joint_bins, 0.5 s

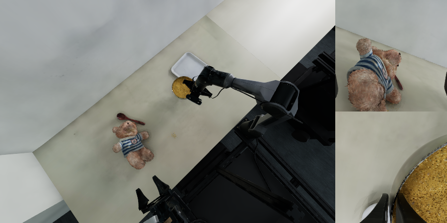R joints 16 105 -74 2 58 -95, 351 -208 100, 5 2 -100, 95 30 5, 6. L joints -1 -3 -1 -23 14 -3, 186 273 217, 98 -11 -13, -5 -91 42, 99. Camera 259 83 826, 16 -15 -98, -69 -73 0

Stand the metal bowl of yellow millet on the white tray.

96 151 94 128 140 131 0 128 128 128 128 128 128 255
